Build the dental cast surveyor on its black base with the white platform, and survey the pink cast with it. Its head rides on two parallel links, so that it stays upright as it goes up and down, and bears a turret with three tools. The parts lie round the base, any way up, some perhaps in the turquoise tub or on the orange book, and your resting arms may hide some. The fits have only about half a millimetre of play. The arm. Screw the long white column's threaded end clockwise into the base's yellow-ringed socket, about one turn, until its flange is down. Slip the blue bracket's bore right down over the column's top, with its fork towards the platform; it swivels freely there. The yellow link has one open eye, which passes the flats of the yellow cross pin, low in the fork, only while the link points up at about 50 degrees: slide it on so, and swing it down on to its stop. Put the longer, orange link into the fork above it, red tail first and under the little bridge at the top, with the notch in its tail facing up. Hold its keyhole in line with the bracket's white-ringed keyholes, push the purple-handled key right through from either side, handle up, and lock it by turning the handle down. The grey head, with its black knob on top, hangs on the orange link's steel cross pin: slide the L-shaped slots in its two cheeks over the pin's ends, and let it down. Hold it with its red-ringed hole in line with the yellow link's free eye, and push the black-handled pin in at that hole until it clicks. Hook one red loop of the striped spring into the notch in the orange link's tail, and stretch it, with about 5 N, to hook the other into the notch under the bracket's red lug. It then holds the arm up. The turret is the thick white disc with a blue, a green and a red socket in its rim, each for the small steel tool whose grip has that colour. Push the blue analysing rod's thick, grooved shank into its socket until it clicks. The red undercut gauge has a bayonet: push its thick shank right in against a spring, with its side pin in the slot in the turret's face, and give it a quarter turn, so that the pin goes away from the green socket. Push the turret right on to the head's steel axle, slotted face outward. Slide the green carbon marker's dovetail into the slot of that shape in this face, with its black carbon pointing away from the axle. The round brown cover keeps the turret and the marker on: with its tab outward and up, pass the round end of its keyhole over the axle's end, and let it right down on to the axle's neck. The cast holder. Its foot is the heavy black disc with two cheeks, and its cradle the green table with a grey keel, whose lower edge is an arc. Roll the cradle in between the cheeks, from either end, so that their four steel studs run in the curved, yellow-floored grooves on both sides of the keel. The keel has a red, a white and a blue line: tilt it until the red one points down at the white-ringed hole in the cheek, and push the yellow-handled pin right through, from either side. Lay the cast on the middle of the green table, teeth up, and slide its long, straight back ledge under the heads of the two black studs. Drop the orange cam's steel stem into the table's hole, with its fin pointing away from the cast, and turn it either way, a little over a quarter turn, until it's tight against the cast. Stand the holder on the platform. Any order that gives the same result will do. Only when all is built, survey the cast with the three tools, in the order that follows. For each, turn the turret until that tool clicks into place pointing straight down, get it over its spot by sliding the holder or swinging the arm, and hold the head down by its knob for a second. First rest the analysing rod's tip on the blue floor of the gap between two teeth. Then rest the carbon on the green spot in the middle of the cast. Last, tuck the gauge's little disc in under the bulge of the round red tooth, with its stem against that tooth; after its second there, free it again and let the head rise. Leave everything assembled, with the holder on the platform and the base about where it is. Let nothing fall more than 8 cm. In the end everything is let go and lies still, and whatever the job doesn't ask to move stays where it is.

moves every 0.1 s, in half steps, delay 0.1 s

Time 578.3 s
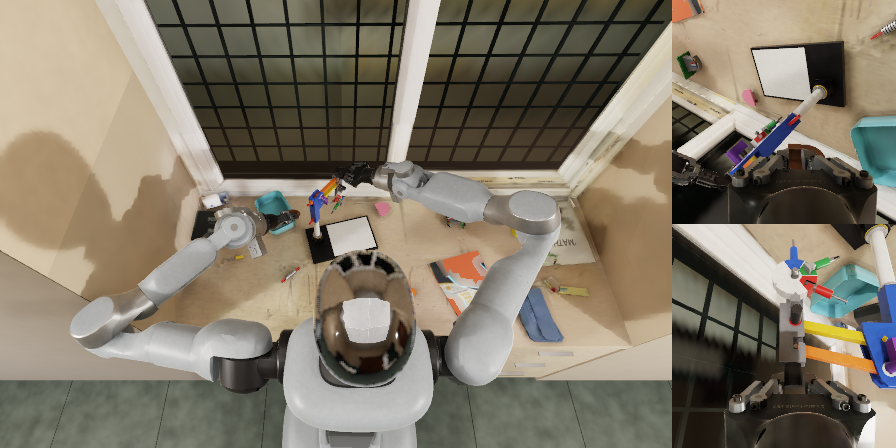C559 R501758453427548549445502417020e615686359 L468760412542571556415552498016e371706303

hold
hold
hold
R498500499500500500490
R501500498
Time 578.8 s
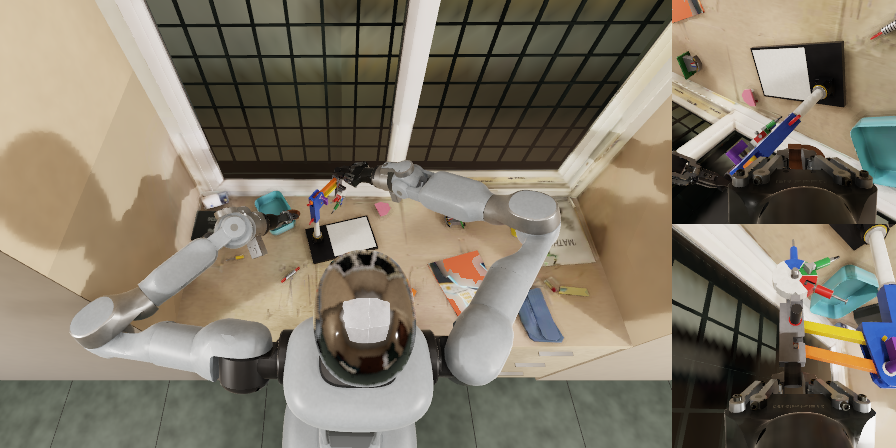C559 R501758453428548549445501417020e615685359 L468760412542571556415552498016e371706303

R502500497500502500490
R502500497
R503500495500504500490
R506500495500506500490
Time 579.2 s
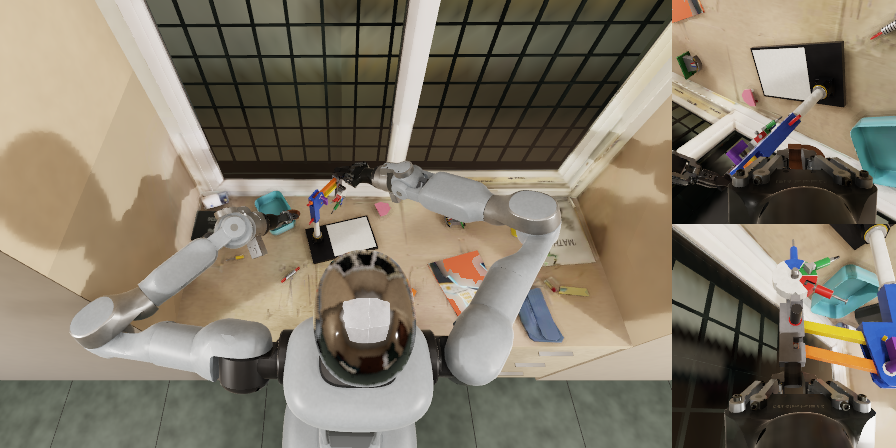C559 R501758453428548550443502418020e615685358 L468760412542571556415552498016e371706303

R507500493500506500490
R510500492499506502490
R510500492499508502490
R510500492500508500490
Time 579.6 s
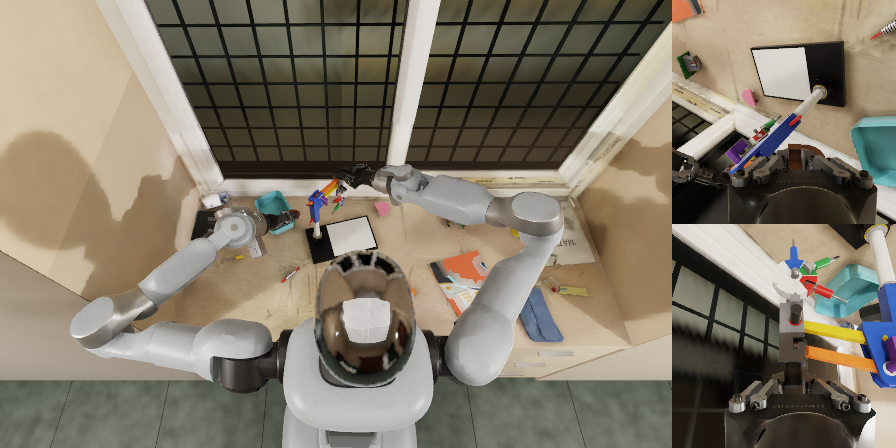C559 R502757452431548554439501420020e616685357 L468760412542571556415552498016e371706303

R510500490500508500490
R512500489500510500490
R512500489500512500490
R512500486500512500490
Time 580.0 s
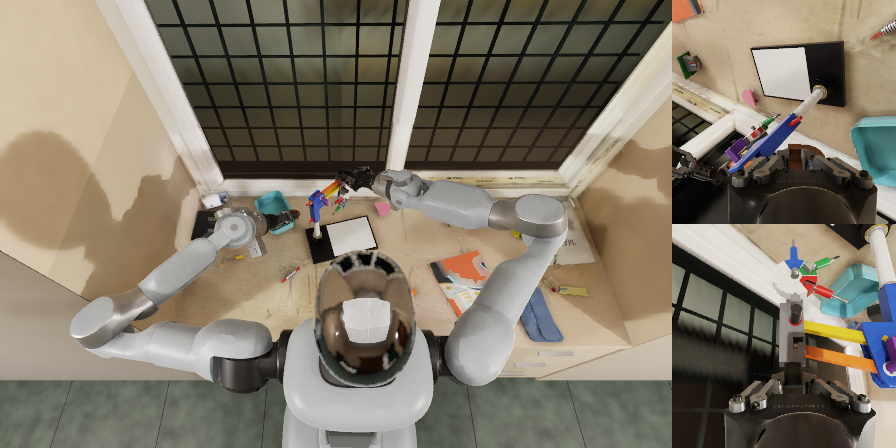C559 R504757450435548558434502425020e618685356 L468760412542571556415552498016e371706303

R512500486500512500490
R512500486499512502490
R512500486499512502490
R513500485500512500490
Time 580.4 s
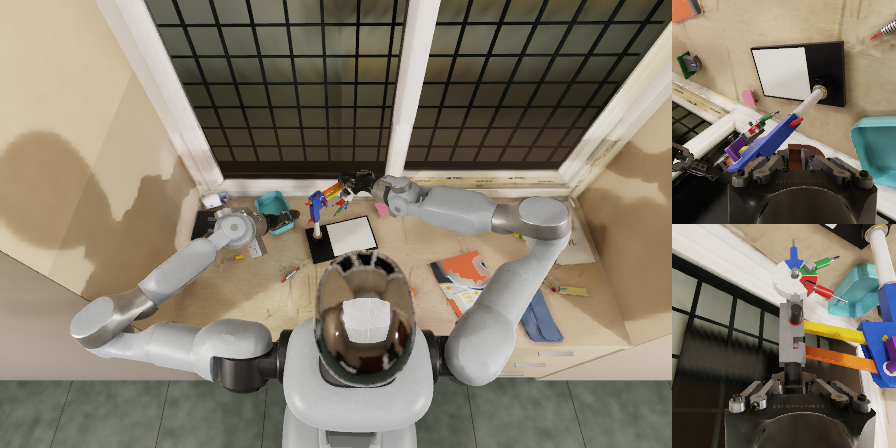C559 R507757448440548564427502431020e620686355 L468760412542571556415552498016e371706303

R511500484500514500490
R511500484500514500490
R511500484500514500490
R513500482500514503490e509516494
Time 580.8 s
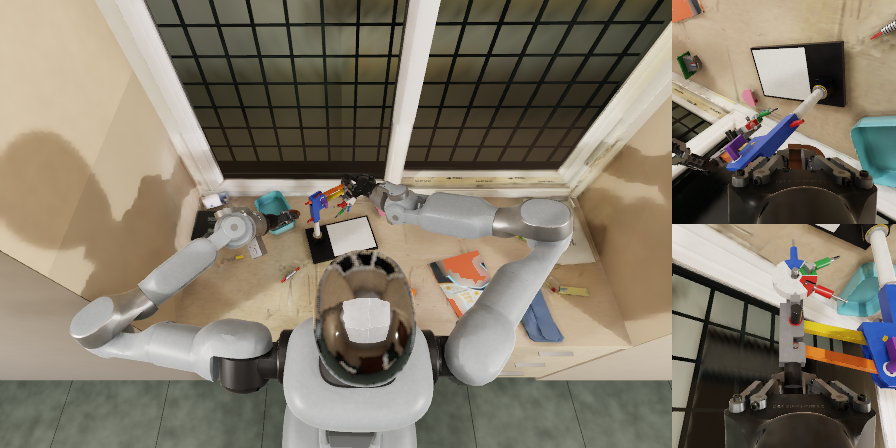C559 R509757445448549570421502439020e621686354 L468760412542571556415552498016e371706303

R511500481500514503490e508518496
R511500481499514502490
R508500481500514500490
R507500483500512500490
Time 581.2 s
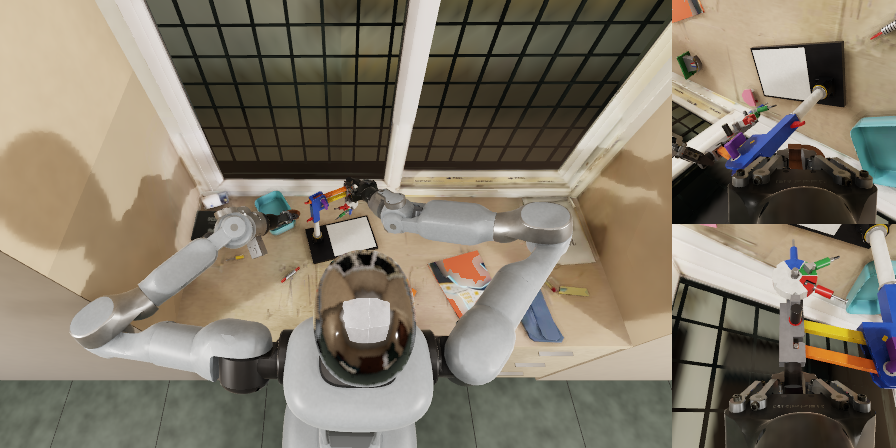C559 R511758442454548575415502447020e621689354 L468760412542571556415552498016e371706303

R507500483500512500490
R507500483500514500490
R505500482500514500490
R504500483500512500490
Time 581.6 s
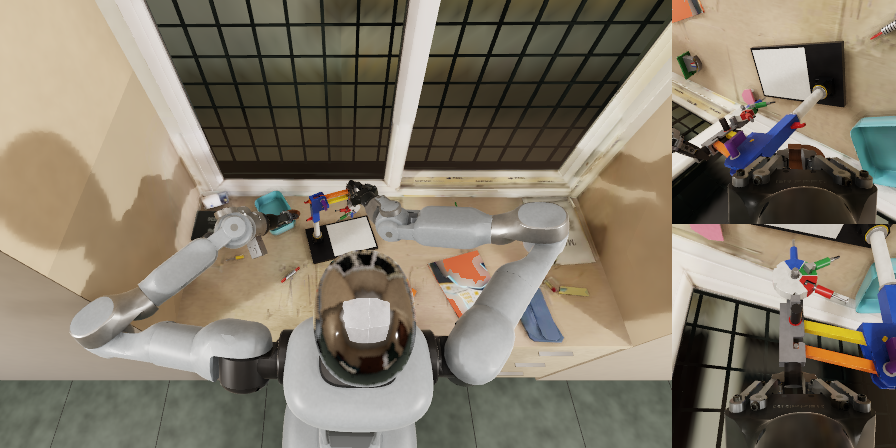C559 R514758439463548579410502457020e620690355 L468760412542571556415552498016e371706303

R504500483499510502490
R503500485499510502490
R503500485502510501490
R502500487502510501490
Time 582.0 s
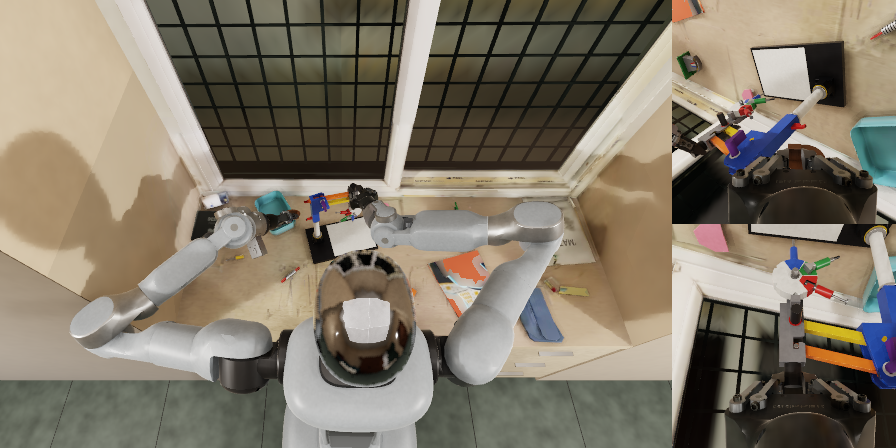C559 R515758436470548582407502464020e618691356 L468760412542571556415552498016e371706303

R502500487500510500490
R502500487500510500490
R501500488500508500490e492516504
R500500490500506500490e495516504
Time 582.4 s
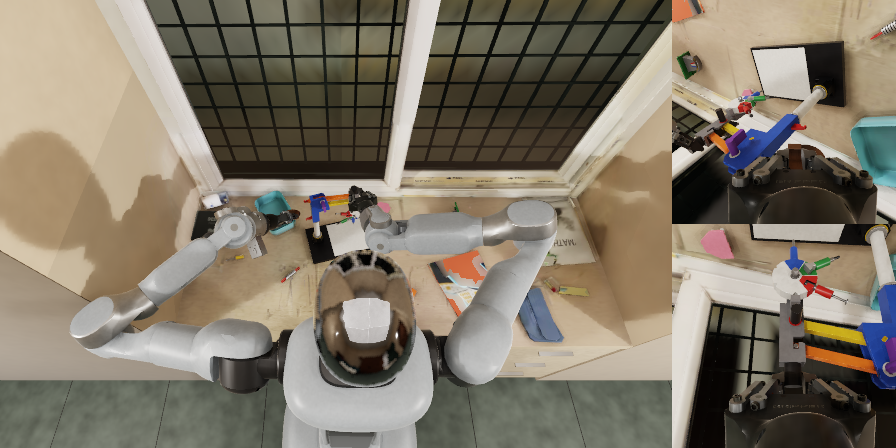C559 R516758433476548584404502472020e616692358 L468760412542571556415552498016e371706303

R501500491500504500490
R501500491500504500490
R500500493499504502490
R499500494499504502490
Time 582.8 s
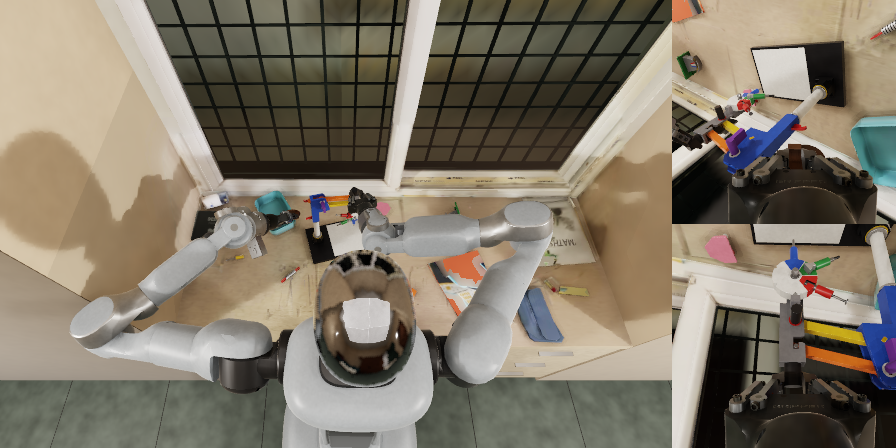C559 R516757431479548585403502475020e615694359 L468760412542571556415552498016e371706303

R498500496
hold
hold
hold
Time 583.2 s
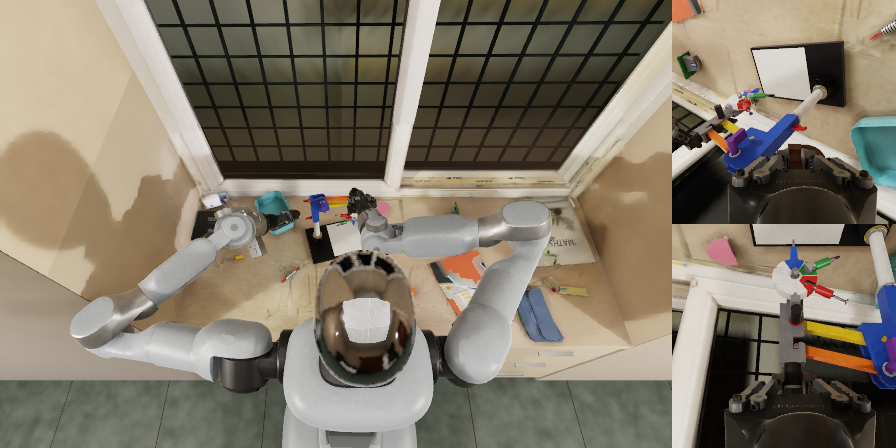C559 R516757431480548585403502476020e614694359 L468760412542571556415552498016e371706303

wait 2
L521512495500500497490
L541524490500500493490
L561534479500500486490
L566536475501500481490
L557532474500500483490
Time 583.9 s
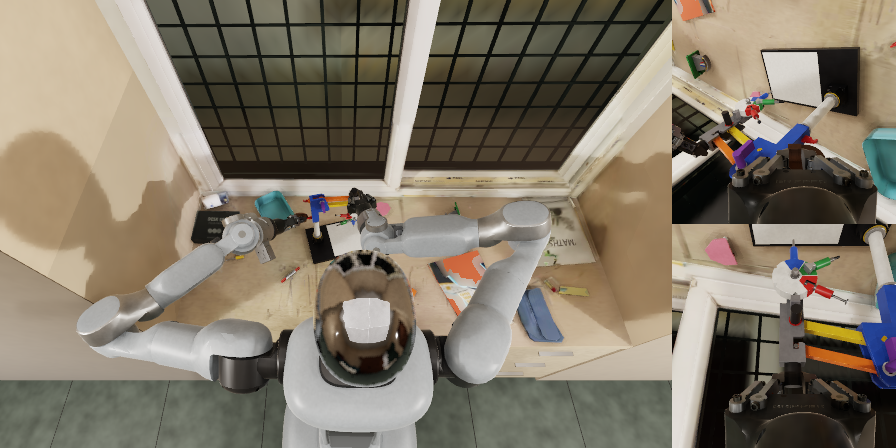C559 R516757431480548585403502476020e614694359 L474764411545568557418557498016e372709304

L557532474502498480490
L562532475504496473490
L554532472500498476490
L552530475501498474490
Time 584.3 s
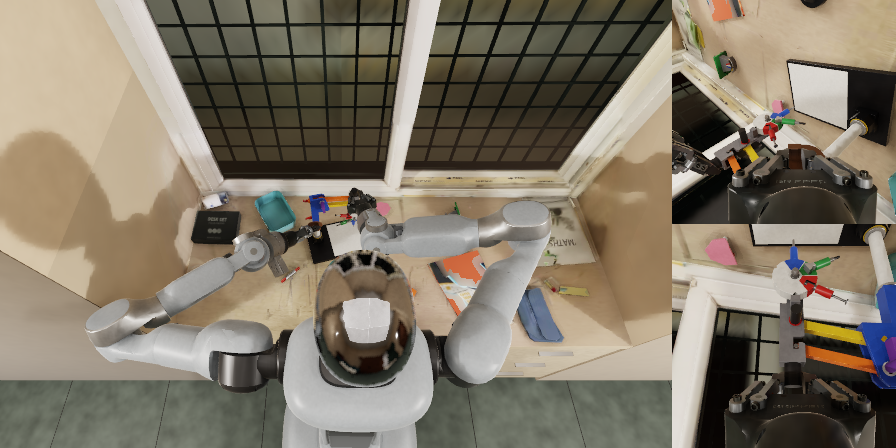C559 R516757431480548585403502476020e614694359 L485770406554559560428569498016e373714303

L558530477505496469490
L538530478500498478490e512540486
L535528481500498478490e514544483
L545522488505496469490
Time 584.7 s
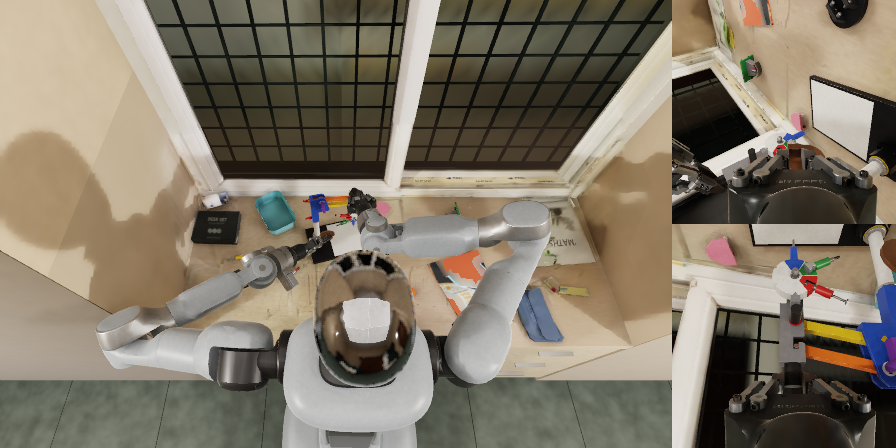C559 R516757431480548585403502476020e614694359 L496775401564545562443582499016e375722301

L555538477504496463490
L549540483502494465490
L545538488502494465490
L545534492502494465490
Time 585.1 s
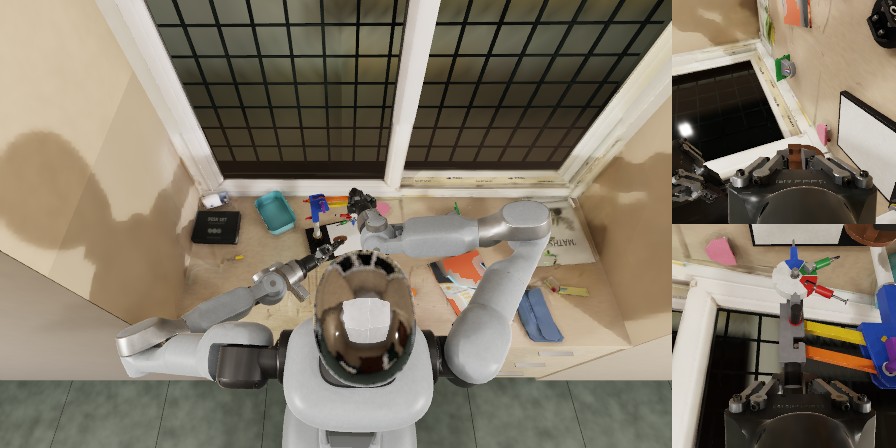C559 R516757431480548585403502476020e614694359 L505779398571528565463593501016e380733299

L539536503502494465490
L536536511502496465490
L519530533503496475490
L502524546500496486490e541542504
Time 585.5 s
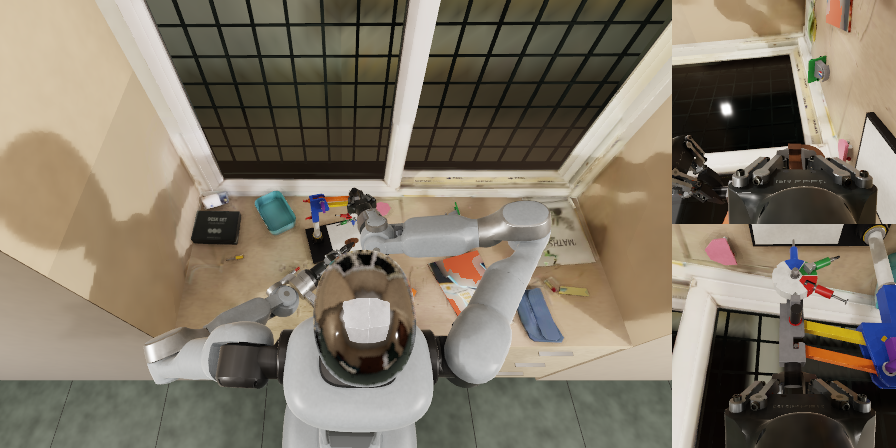C559 R516757431480548585403502476020e614694359 L514785399573504568491600503016e391749297

L496510548501498491490
L496504534502498494490
L496502527
L496500524
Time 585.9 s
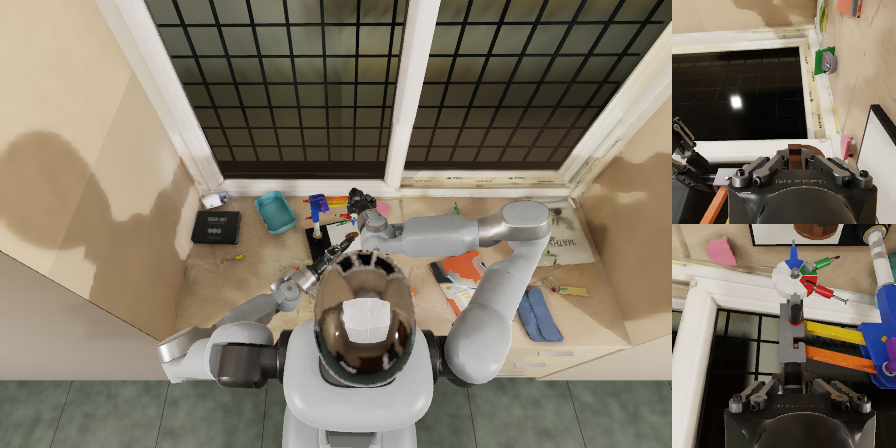C559 R516757431480548585403502476020e614694359 L514787406573500569497600504016e396754298

L496496524
L497498518
L500498514
L500498514
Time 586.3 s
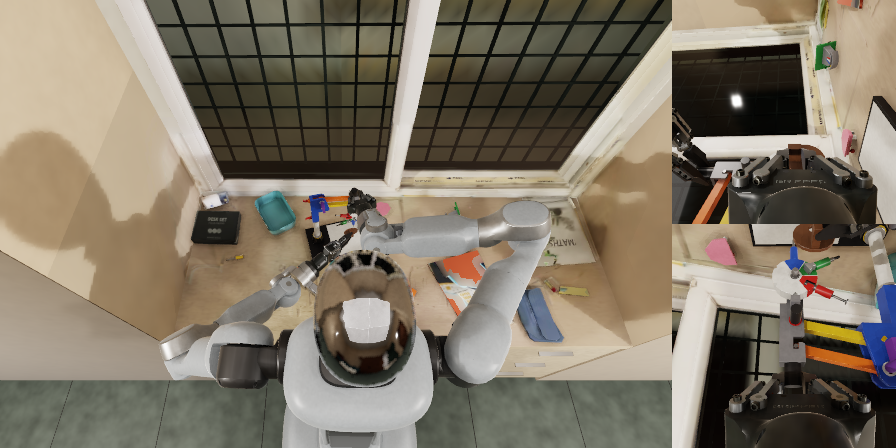C559 R516757431480548585403502476020e614694359 L513787410572499569497600504016e397755300

L499498516
L499498516
L499498512
L502498504
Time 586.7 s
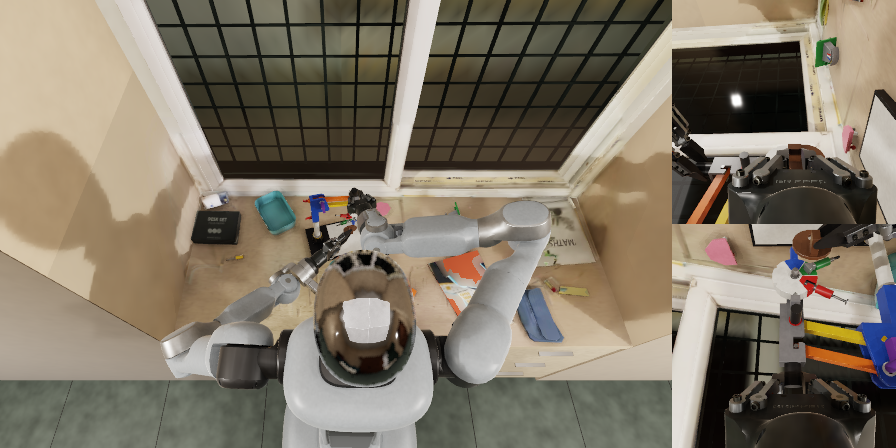C559 R516757431480548585403502476020e614694359 L512787413572499569497600504016e398755301

hold
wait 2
L501498506
L498498510497502500490
L496496517
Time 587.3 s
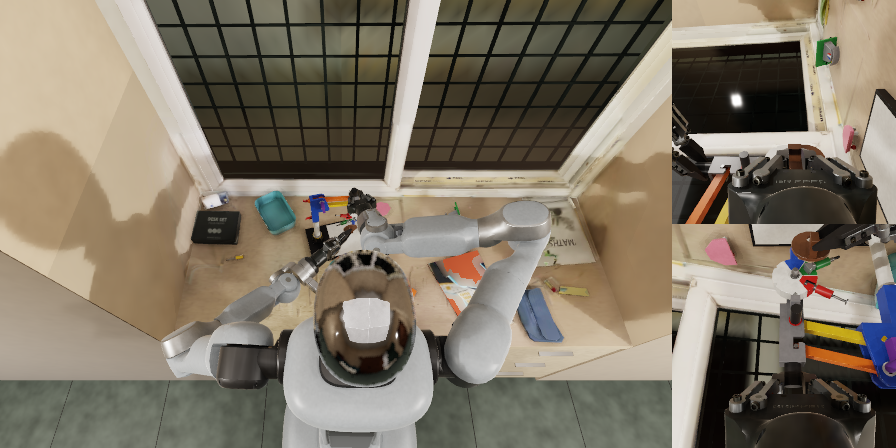C559 R516757431480548585403502476020e614694359 L512787413573499569497600504016e398755302

L493496517
L495500511
L497502508
L498500506
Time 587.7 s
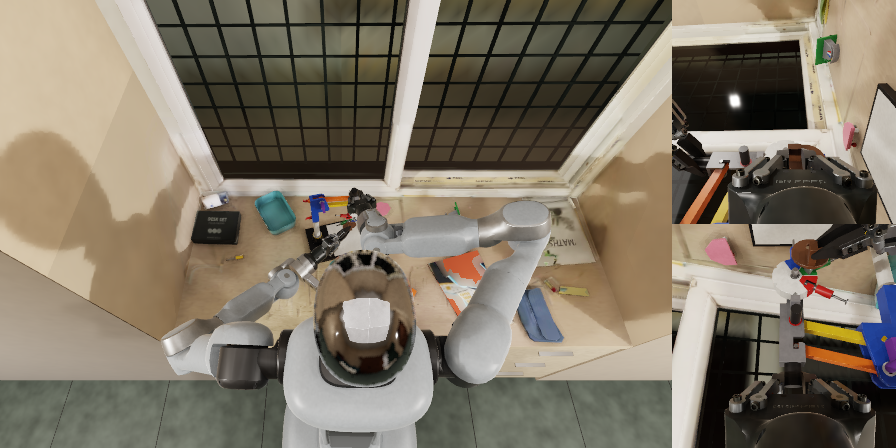C559 R516757431480548585403502476020e614694359 L511786416573500568497600503016e398755303

L498498506
L498498506
L498498506
L500500507
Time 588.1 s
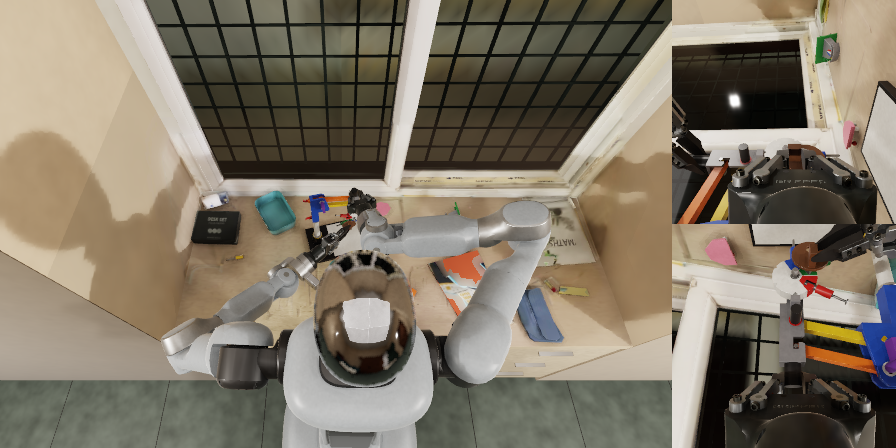C559 R516757431480548585403502476020e614694359 L511786417573500568497600503016e398755304

L500500507
L498500506
L498498506
L498498506
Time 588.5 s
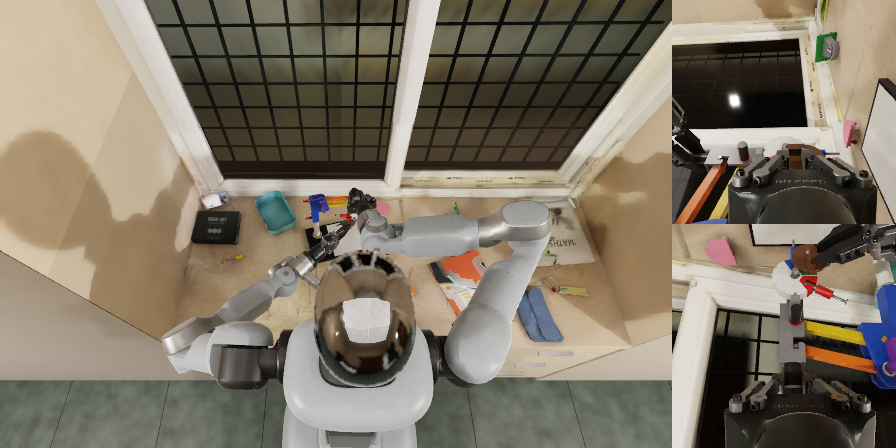C559 R516757431480548585403502476020e614694359 L511786418573500568497600503016e398755304

L500498507
L499500504
hold
hold
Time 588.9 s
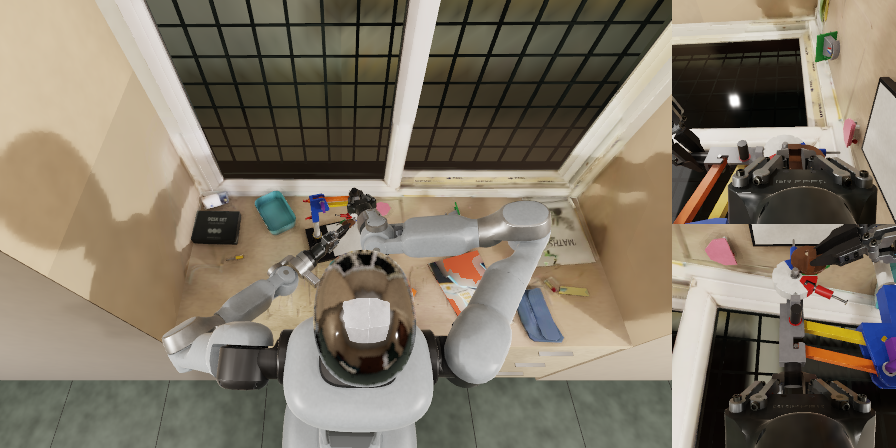C559 R516757431480548585403502476020e614694359 L511786419573500568497600503016e398755305

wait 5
L499498504
L499498504
L498498506
L498498506
L498498506
L499498504
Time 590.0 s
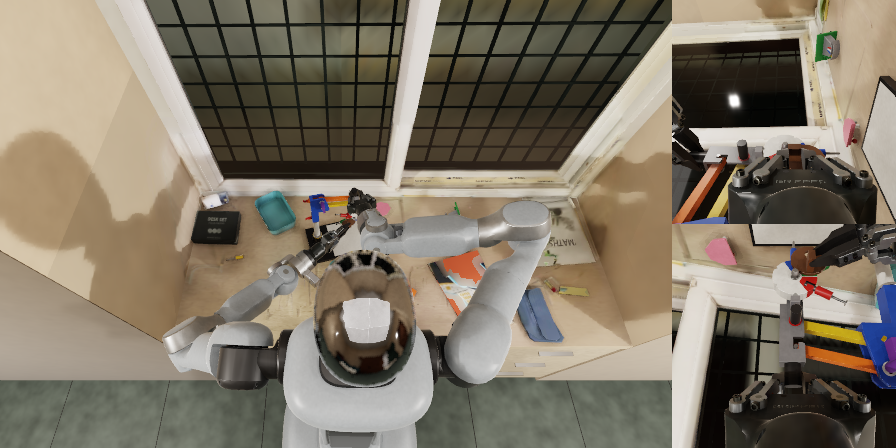C559 R516757431480548585403502476020e614694359 L511786419573500568497600503016e399755305

L498498503
L498498503
L498498499
L500498497
L501498491
L502498487
L504500481
L504502481
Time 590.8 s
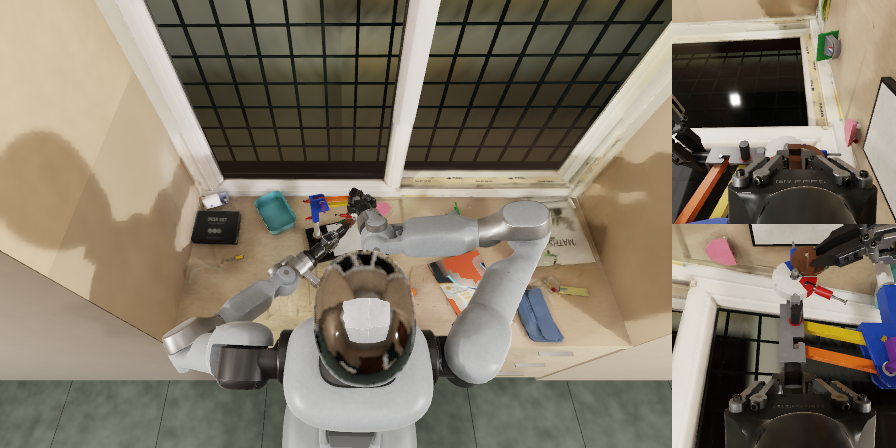C559 R516757431480548585403502476020e614694359 L511786419573500569497600503016e399755304

L504504481
L504502481
L504502481
L507502480
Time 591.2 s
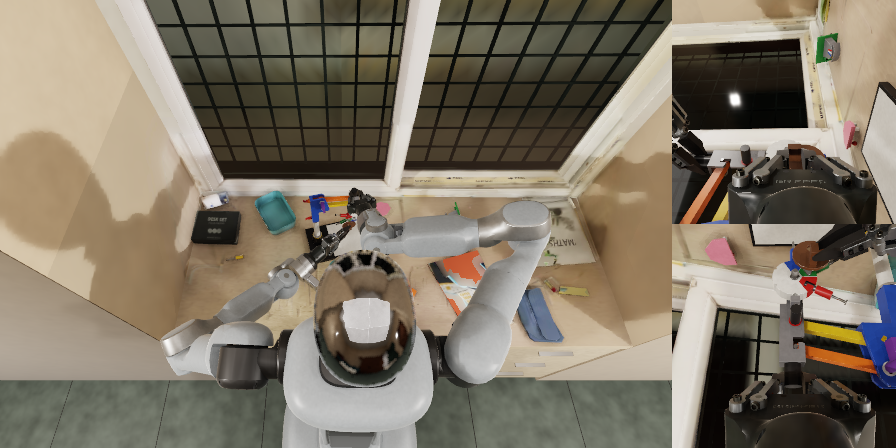C559 R516757431480548585403502476020e614694359 L511786416573500569497600503016e398755303

L505502486
L504502491
L502502494
L502502494
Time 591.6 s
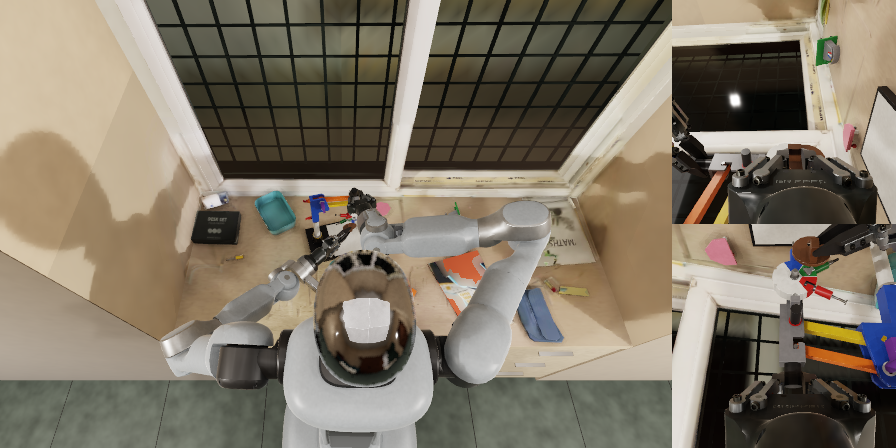C559 R516757431480548585403502476020e614694359 L512786415573500569497600503016e397755302

L502502494
L501502496
hold
hold
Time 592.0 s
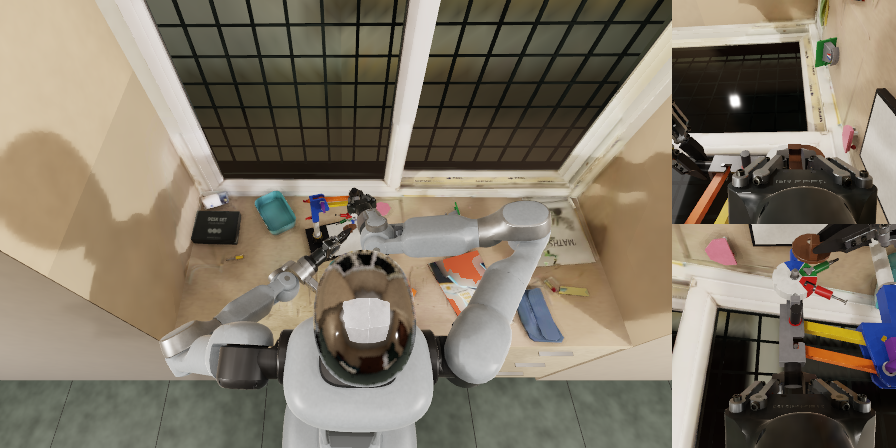C559 R516757431480548585403502476020e614694359 L512786414573500568497600503016e397754302

hold
L506490502
L510482502
L515476503
L514474505502498501490
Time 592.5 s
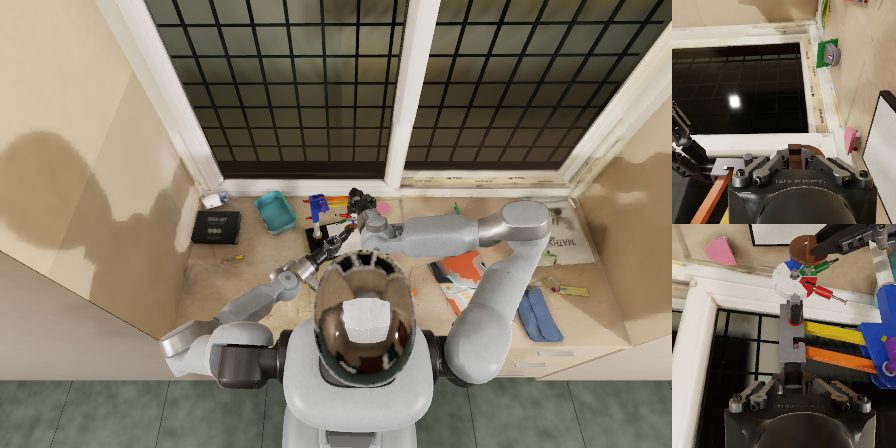C559 R516757431480548585403502476020e614694359 L513785414573500568497600503016e397754302

L514472505
L515470503501498498490
L515472506
L517472504501498498490
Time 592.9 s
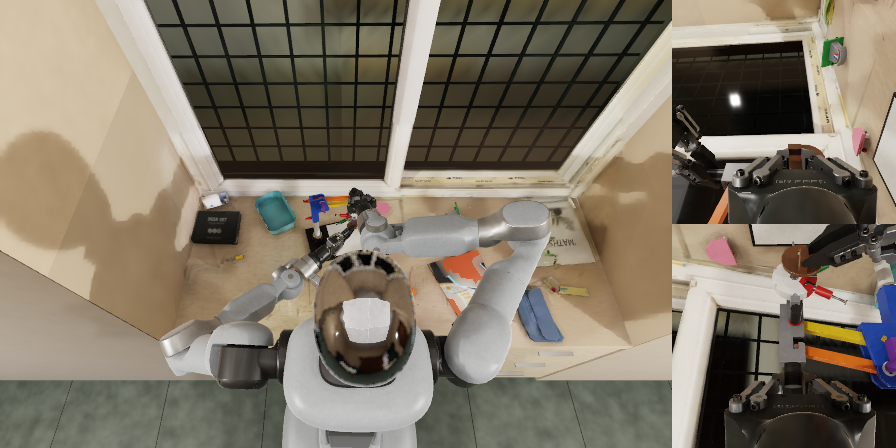C559 R516757431480548585403502476020e614694359 L516780414572501569496600503016e397754303

L509480509
L503490509
L499496512
L499498512
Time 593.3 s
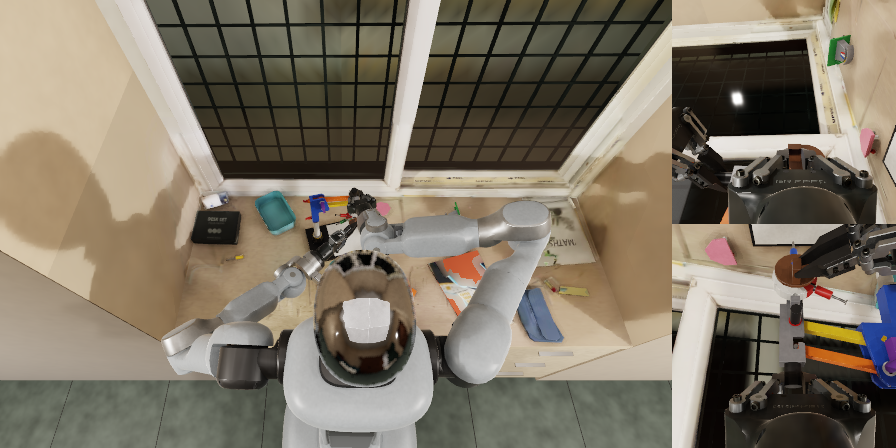C559 R516757431480548585403502476020e614694359 L517777415572500570497600504016e398755303

L500498507
L499500504
hold
hold
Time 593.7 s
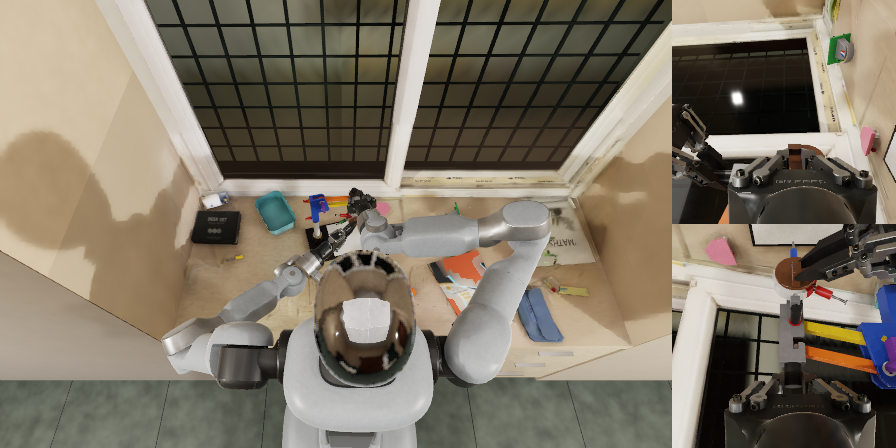C559 R516757431480548585403502476020e614694359 L517777416572500570497600504016e398755304

hold
hold
hold
L502498504
L501498506
L499498504
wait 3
L498500499
L498500499500502500490
L497500500
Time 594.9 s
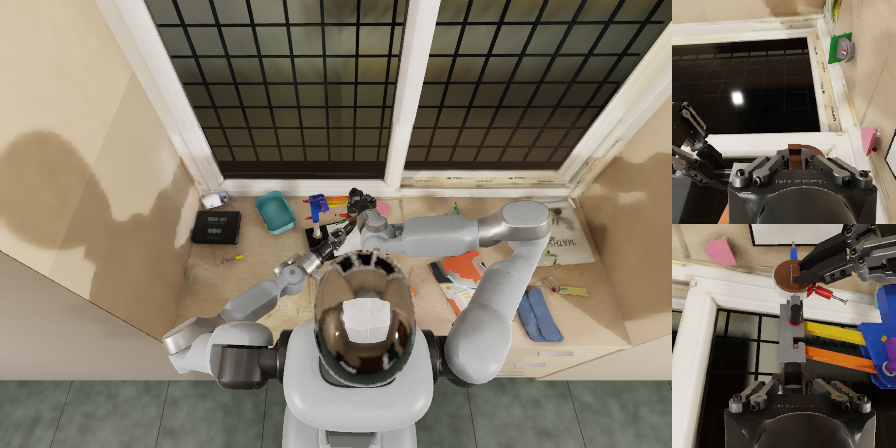C559 R516757431480548585403502476020e614694359 L517777417572500570497600504016e399755304

L495500504
L497500505
L498500506
L498498506
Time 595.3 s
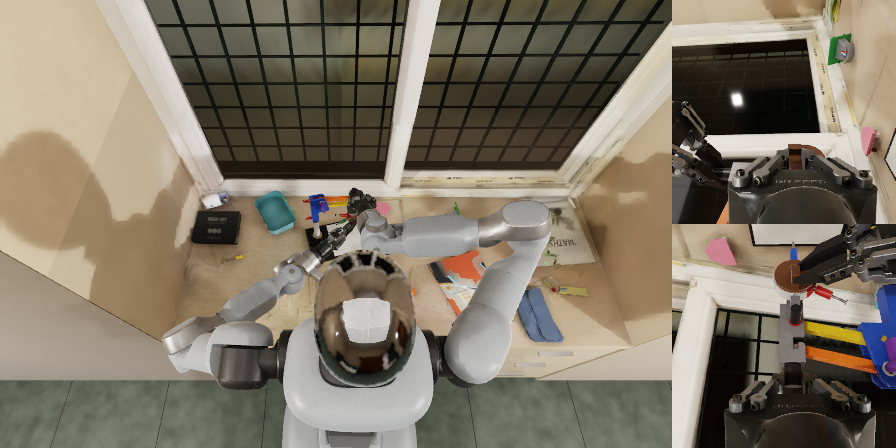C559 R516757431480548585403502476020e614694359 L516777417572500569497600504016e398755305

L498498506
L498498506
L498500506
hold
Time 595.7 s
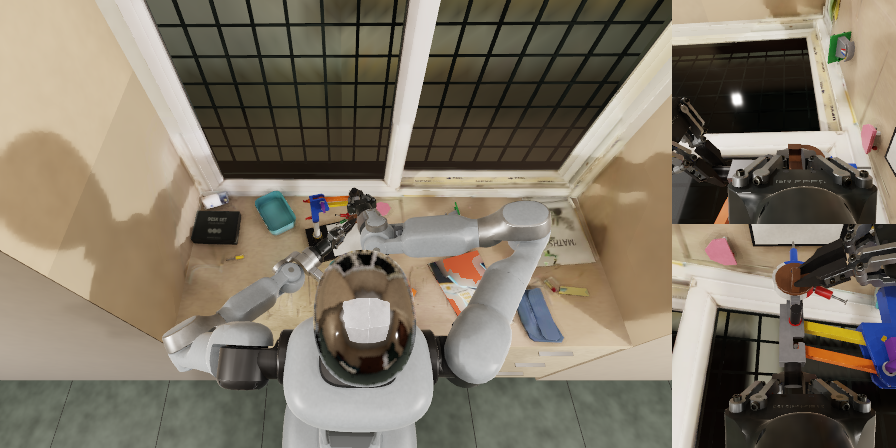C559 R516757431480548585403502476020e614694359 L516777419572500569497600504016e399755305

hold
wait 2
L502500501503498500490
L500500503504496501490
L500500503
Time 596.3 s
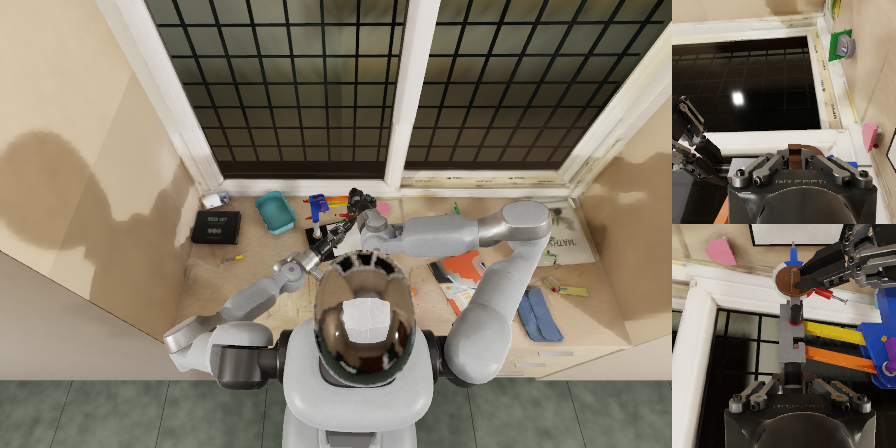C559 R516757431480548585403502476020e614694359 L516777419572499570497600505016e399755305

L500500503
L499502502
hold
L501504498
L501504498
L501506498502500497490
L503506500503500492490
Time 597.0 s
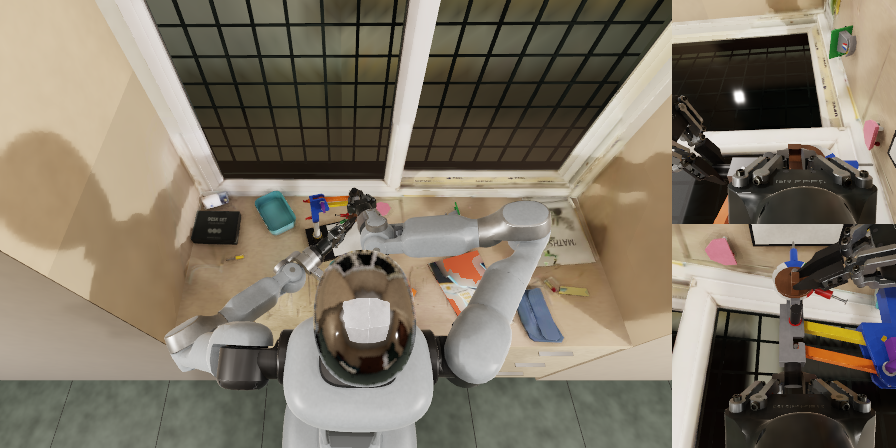C559 R516757431480548585403502476020e614694359 L516777420571498570497600506016e400756305

L500508500498500503490
L496510499494500515490
L498506499499500504490
L501506498504500488490
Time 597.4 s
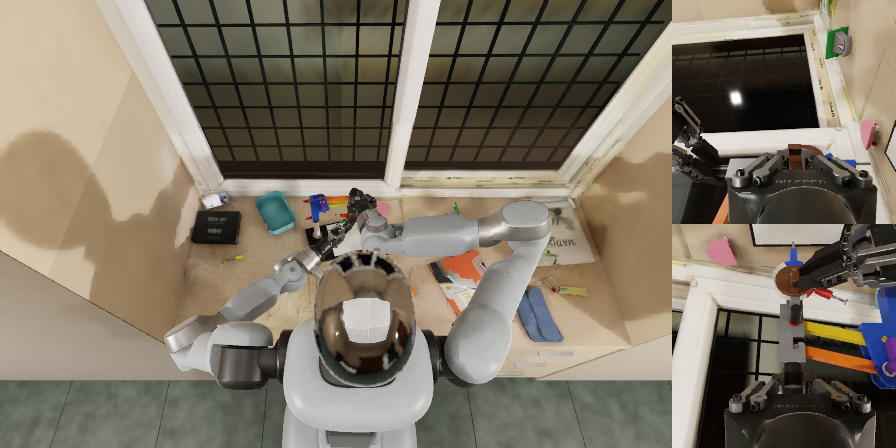C559 R516758431480548585403502476020e614694359 L516778420571500570495600505016e400756306

L500512500502500494490
L497516500498500506490
L497516500497500508490
L497518500
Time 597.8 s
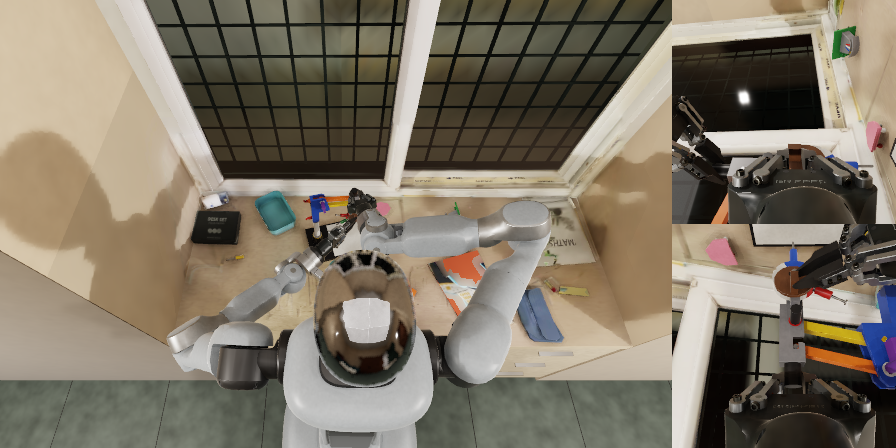C559 R516758431480548585403502477020e614694359 L516777420571496570498600507016e401756306

L497518500
L496518499
L496518499
L496518499
L496516499
L497516500
L497516500
L496518499
L496518499
L496516499
L497516500
L497516500
L496516499
L494506501
L495492504500498503490
L499492502502498497490
